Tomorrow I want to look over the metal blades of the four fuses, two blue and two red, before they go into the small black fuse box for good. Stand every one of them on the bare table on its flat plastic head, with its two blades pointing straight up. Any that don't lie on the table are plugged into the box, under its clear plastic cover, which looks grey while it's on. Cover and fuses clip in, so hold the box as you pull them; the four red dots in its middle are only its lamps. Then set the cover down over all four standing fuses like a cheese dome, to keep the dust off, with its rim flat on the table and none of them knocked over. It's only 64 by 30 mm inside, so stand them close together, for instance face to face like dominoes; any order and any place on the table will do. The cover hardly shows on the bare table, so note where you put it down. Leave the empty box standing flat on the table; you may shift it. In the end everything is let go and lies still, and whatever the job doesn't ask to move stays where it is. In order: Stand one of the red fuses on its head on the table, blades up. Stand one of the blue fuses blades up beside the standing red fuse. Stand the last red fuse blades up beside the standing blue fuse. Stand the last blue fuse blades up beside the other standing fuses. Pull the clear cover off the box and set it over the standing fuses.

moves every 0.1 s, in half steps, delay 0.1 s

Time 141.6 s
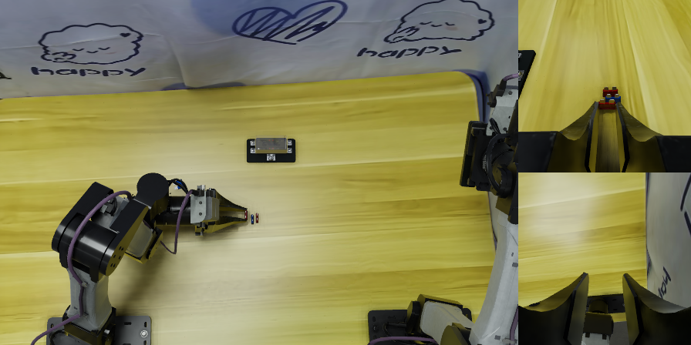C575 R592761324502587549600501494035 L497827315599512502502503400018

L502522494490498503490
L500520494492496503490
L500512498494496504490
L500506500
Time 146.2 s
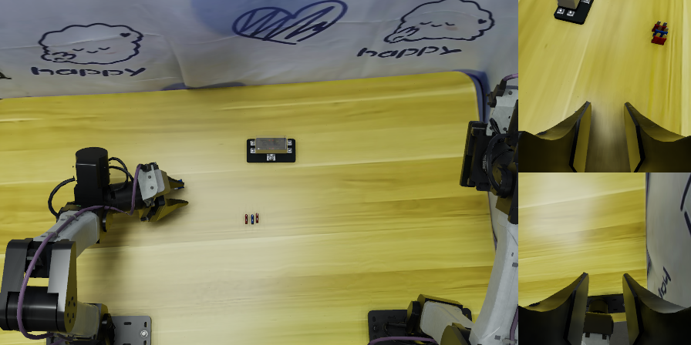C575 R592761324502587549600501494035 L466824326591532526528496404035

L483490519509502491500
L487488519508504493500
L489488519508504493500
L489488519508504493500
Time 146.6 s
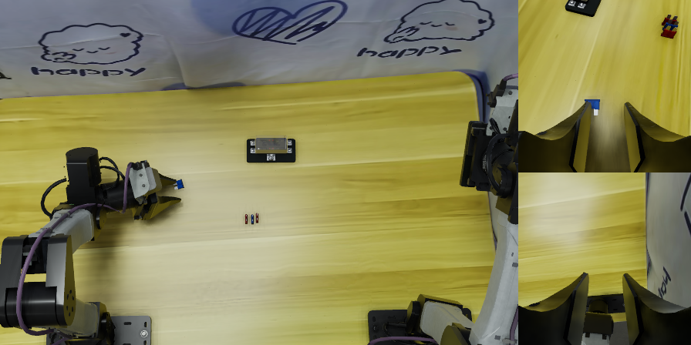C575 R592761324502587549600501494035 L462825328591531528530497405035

L487488517507504490500
L489488515507504490500
L495486514507504490500
L501486510506506492500
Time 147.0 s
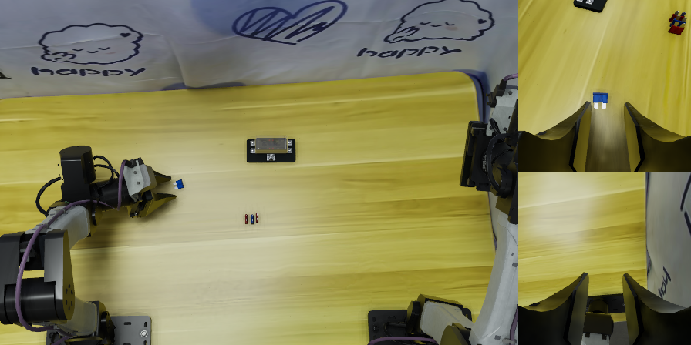C575 R592761324502587549600501494035 L460826329590531530532497405035

L503486510506506492500
L503486510506506492500
L503486510506506492500
L501486510506506492500
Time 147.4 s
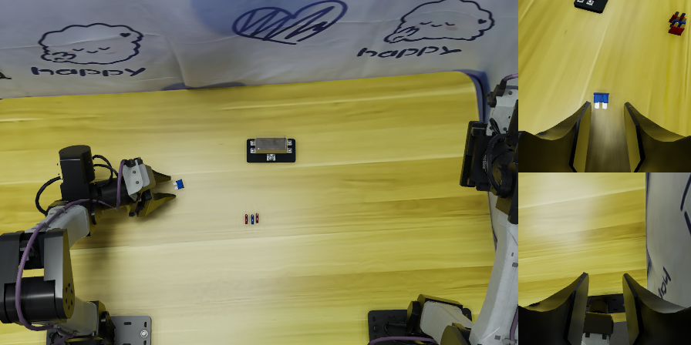C575 R592761324502587549600501494035 L460825330591529529531497405035

L502490506506504494500
L502494502
hold
hold
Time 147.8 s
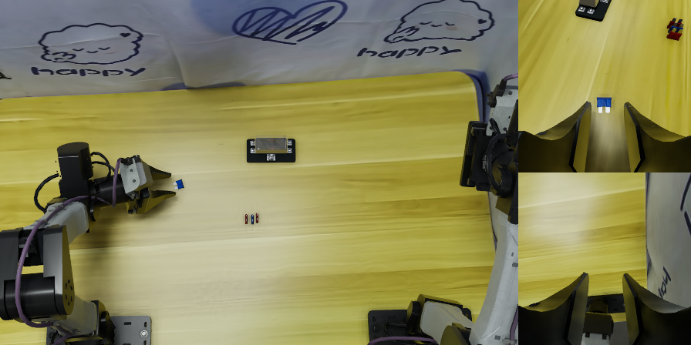C575 R592761324502587549600501494035 L461824330592526528529498404035

hold
hold
L506510504502500496500
L512520507503498490500
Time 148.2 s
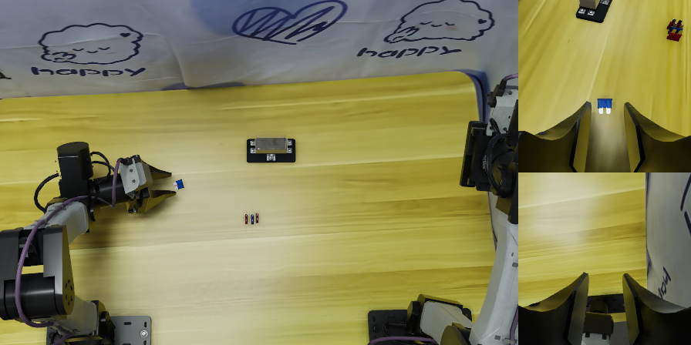C575 R592761324502587549600501494035 L461823331592526528529500404035

L518526505503498486500
L518522505503498484500
L517506511507500486500
L513492511507500490500
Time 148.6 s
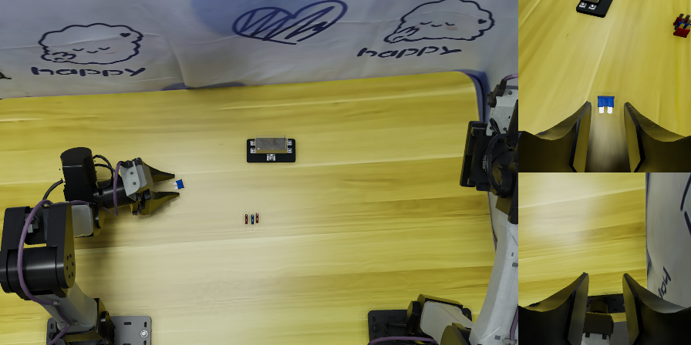C575 R592761324502587549600501494035 L462829332593520530531498405035

L512488505504500494500
L508496497
L508508493
L507516488494500498500
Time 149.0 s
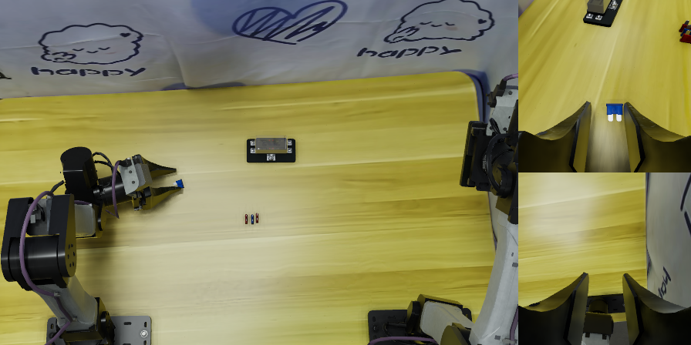C575 R592761324502587549600501494035 L462828334594516531531502405035

L507518488494500498500
L507518488
L505518488
L505516488492500499500
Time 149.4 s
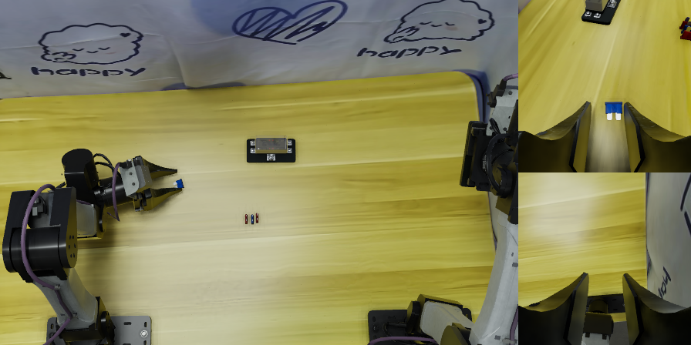C575 R592761324502587549600501494035 L463829334594514530529503404035

L503516488490498501500
L503516488488496501500
L503518488488496501500
L503516488488496501500
L503516488488496501500
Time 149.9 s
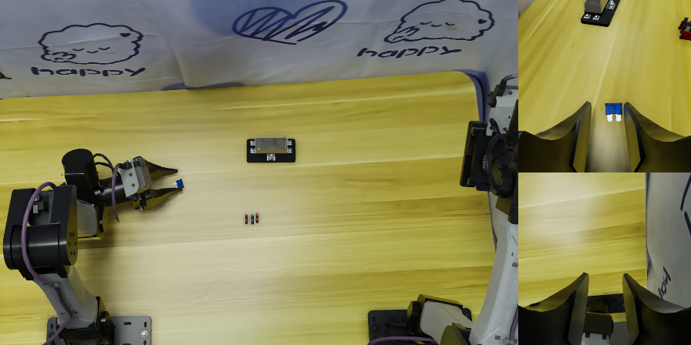C575 R592761324502587549600501494035 L463829334595514529529504404035

L503516490488496501500
L503516490488496501500
L503516492490498503500
L500514494492498503500
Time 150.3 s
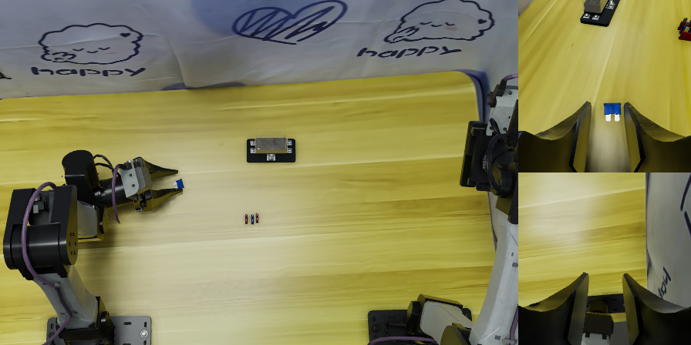C575 R592761324502587549600501494035 L463829333595514530529503404035

L500514494492498503500
L500508494492498501500
L501502492492498501500
L501502492492498501500
L500502494492498503500
L500502494492498501465
L500502494492498501465
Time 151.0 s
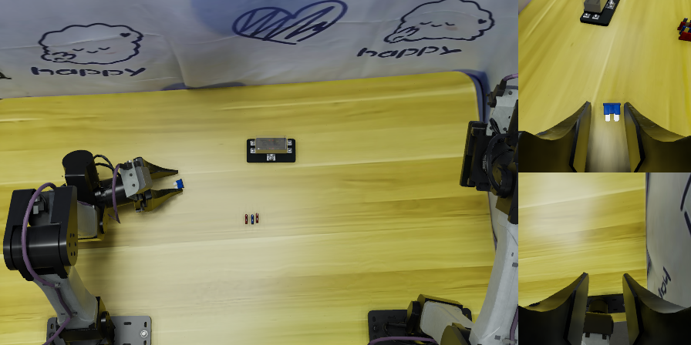C575 R592761324502587549600501494035 L464829332595514528528500404018

L498500502498496504483
L496500504500496504484
L496500504500496504484
L496500504498496504484
L496470504
L496442504
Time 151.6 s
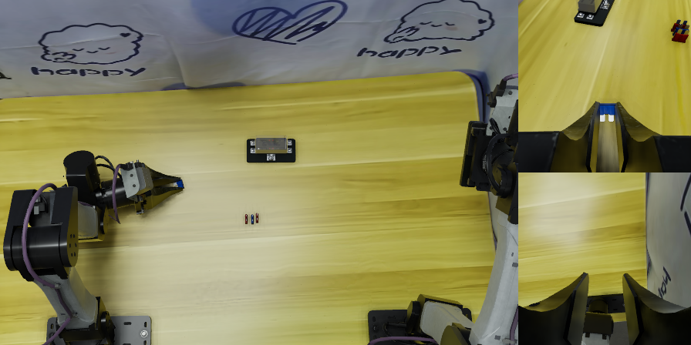C575 R592761324502587549600501494035 L464829332595515528529498404017

L496428506497496512490
L497424508501500520490
L512434507498502530490
L522448499494504538490
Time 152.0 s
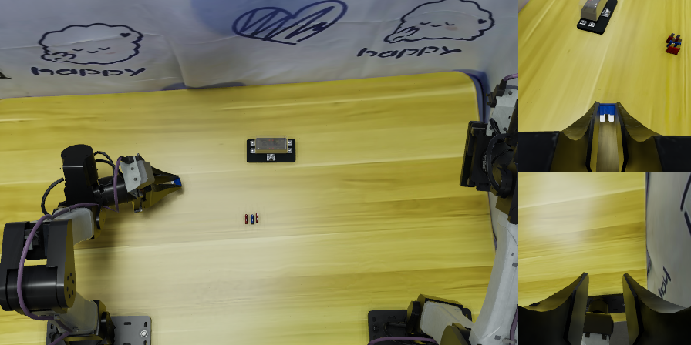C575 R592761324502587549600501494035 L464820332593524529531497405017

L541458485491508542490
L551458479491510546490
L535462488496506534490
L537464490500504536490
